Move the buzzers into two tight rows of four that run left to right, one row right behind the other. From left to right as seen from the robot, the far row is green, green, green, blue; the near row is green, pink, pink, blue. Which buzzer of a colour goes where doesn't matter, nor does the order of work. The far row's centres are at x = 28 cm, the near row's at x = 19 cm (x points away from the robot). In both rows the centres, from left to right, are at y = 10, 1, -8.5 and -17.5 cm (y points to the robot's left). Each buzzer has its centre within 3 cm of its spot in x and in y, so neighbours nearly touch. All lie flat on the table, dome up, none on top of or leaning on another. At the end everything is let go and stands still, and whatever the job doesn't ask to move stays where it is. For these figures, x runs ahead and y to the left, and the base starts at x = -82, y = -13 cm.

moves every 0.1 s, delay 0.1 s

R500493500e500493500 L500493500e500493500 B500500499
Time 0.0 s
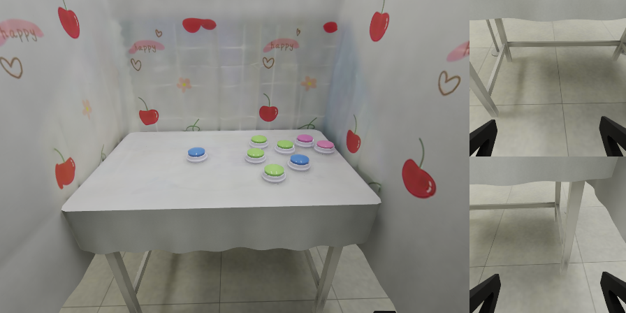C529 R574659328501535594600501498089e566647169 L453661327501539592600499500089e458646169 E500529

R498488500e500486500 L500487499e500486500
R498482500e501480500 L499482499e500480500
R499479500e501478500 L500479499e500477500
R499479500e500477500 L500479499e499477500
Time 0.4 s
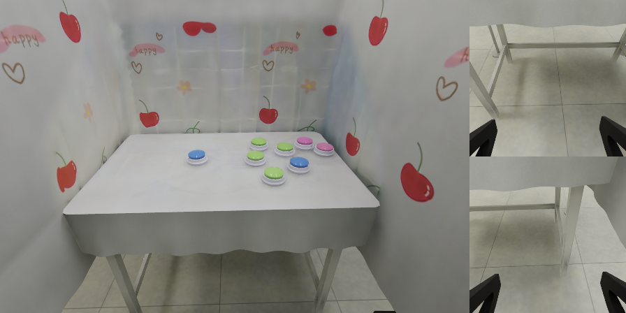C529 R577660327501535594600501499089e570648168 L456661325500539592600499500089e462647167 E500529

R499479500e500477500 L500479500e499477500
R499479500e500477500 L500479500e500477500
R499479500e500478500 L500478499e500477500
R499479500e500478500 L499478499e500477499
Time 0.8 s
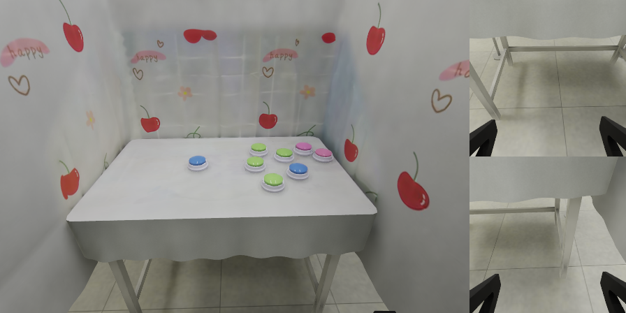C529 R576659330501535594600501499089e569647171 L455661328500539592600499500089e461646170 E500529

R499479500e501478500 L499479499e500477500
R499479500e501478500 L500479500e500477500
R499479500e500478500 L500479500e500477500
R498479500e500478500 L500479499e500477499
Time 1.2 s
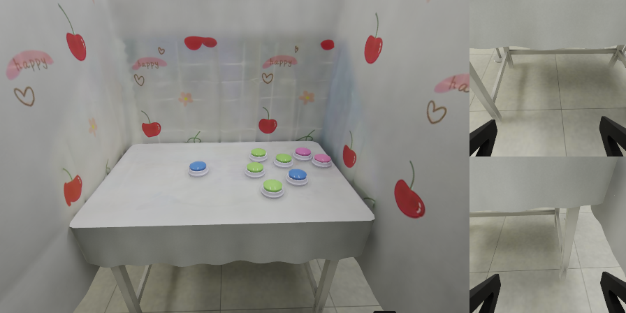C529 R577655329499535594600501501089e574643170 L457656325499539592600499502089e466642167 E500529

R498479500e500478500 L500478499e500477499
R499479500e500478500 L500479499e499477500
R499479500e500477500 L500479499e499477500
R499479500e501477500 L500479500e500477500
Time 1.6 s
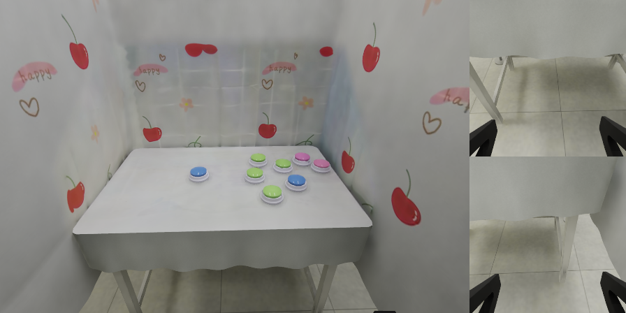C530 R575661327501535594600501499089e568650168 L455663326500539592600499500089e460649168 E500529

R499479500e501477500 L500478500e500477500
R499479500e500478500 L500478499e500477500
R499479500e500478500 L500478499e500477500
R499479500e500478500 L499479499e500478500
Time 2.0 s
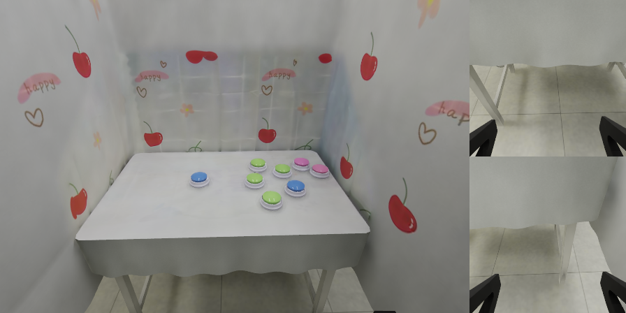C529 R572657323501535594600501499089e565646164 L451659322500539592600499500089e457645163 E500529

R499479500e500478500 L499479500e500477500
R499479500e500477500 L500479500e500477500
R499479500e501477500 L500479499e500477500
R499479500e501478500 L500478499e499477500
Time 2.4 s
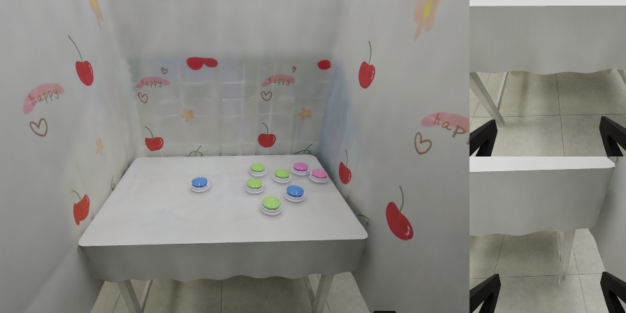C530 R579659327500535594600501499089e573647168 L458660326500539592600499500089e465646167 E500529

R499479500e501478500 L500478500e499477500
R499479500e500478500 L500479500e500477500
R499479500e500477500 L500479499e500477500
R498479500e500478500 L500478499e500477500
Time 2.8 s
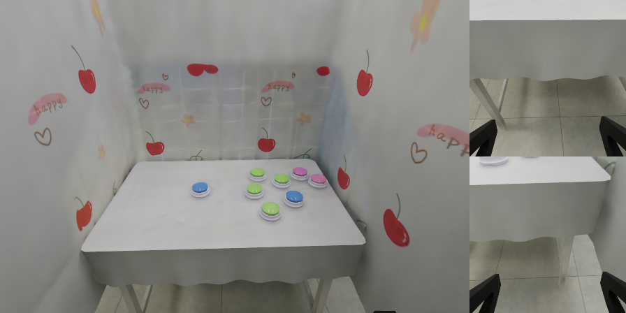C529 R575659327500535594600501500089e569648168 L454661325500539592600499501089e461647166 E500529

R498479500e500478500 L500478499e500477500
R499479500e500478500 L499479500e500477500
R499479500e500477500 L500479500e500477500
R499479500e501477500 L500479499e500477499
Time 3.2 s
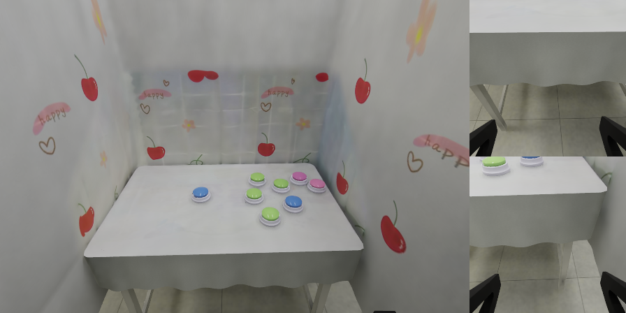C529 R575658327501535594600501499089e568647168 L454660325500539592600499500089e460646167 E500529

R499479500e501478500 L500478499e499477499
R499479500e500478500 L499479499e499478500
R499479500e500478500 L499479500e500477500
R499479500e500477500 L500479500e500477500
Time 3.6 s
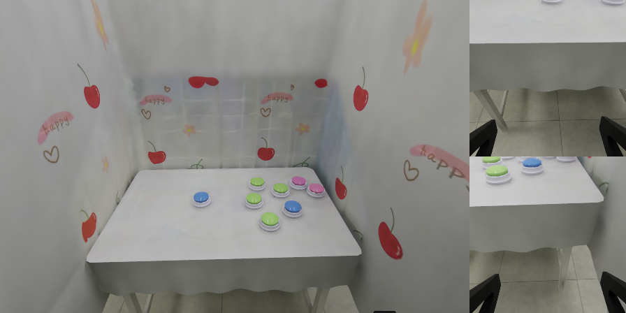C529 R577660326501535594600501499089e570648167 L456661325500539592600499500089e462647167 E500529

R499479500e501477500 L500478499e500477500
R499479500e500478500 L500478499e500477500
R498479500e500478500 L500479499e500477500
R498479500e500478500 L500479500e500477500
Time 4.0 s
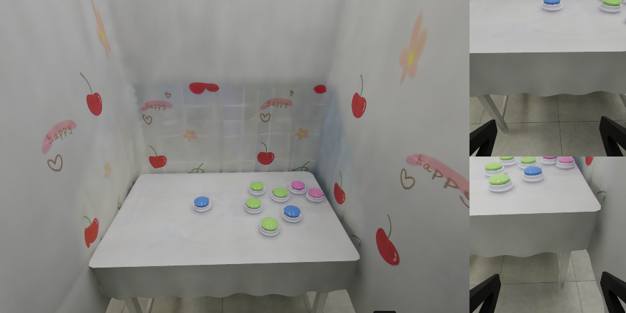C529 R575659327501535594600501499089e568647168 L454661325500539592600499500089e460646167 E500529

R499479500e501477500 L500478500e499477500
R499479500e501478500 L500478500e500477500
R499479500e500478500 L500478499e500477500
R499479500e500478500 L500478499e500477500
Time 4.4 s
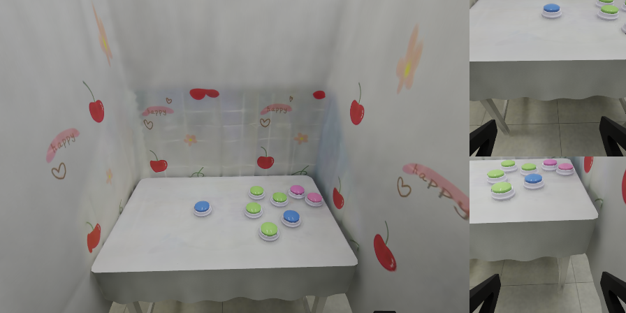C529 R574658326501535594600501499089e567647168 L453660325500539592600499500089e459646167 E500529

R499479500e500478500 L500478500e500477500
R499479500e500478500 L500478500e500477500
R499479500e500478500 L500478500e500477500
R499479500e501478500 L500478500e499477500
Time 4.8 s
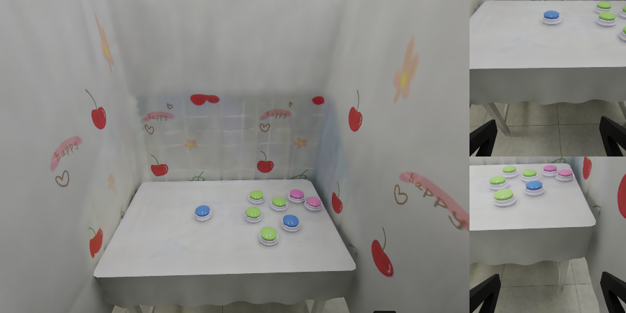C529 R573658327500535594600501499089e567646168 L452660325500539592600499501089e459646166 E500529

R499478500e501478500 L499478500e500477500
R500477500e500478500 L499478499e500477500
R500477500e500478500 L500478499e500477500
R500478500e500477500 L500478500e500477500
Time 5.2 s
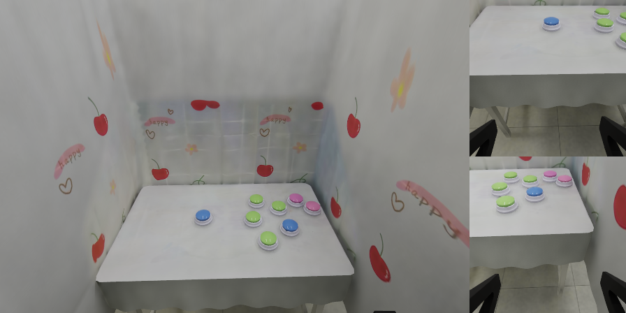C529 R577659328501535594600501498089e569647169 L456660327501539592600499500089e461646168 E500529

R500478500e500477500 L500478500e500477500
R500478500e500477500 L500478500e500477500
R499478500e500478500 L500478499e500477500
R499478500e500478500 L500478499e500477500
